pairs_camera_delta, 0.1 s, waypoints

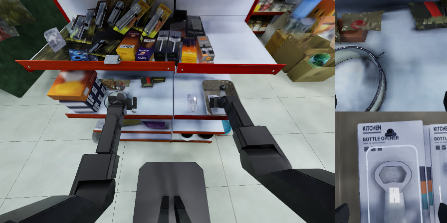R 337 -55 742, 3 0 100, 100 3 -3, 81. L -253 -79 643, -10 -46 88, 99 4 14, 99. Base. Camera 656, -1 -50 -87

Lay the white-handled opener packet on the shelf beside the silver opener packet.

R: position x=+3 y=+8 z=+7 rotation rx=+0.0 ry=-0.1 rz=-0.1 grip=+1 | L: position x=+0 y=+1 z=+1 rotation rx=-0.1 ry=+0.0 rz=-0.1 | base forward=+0 left=+0 turn_left=+0.0
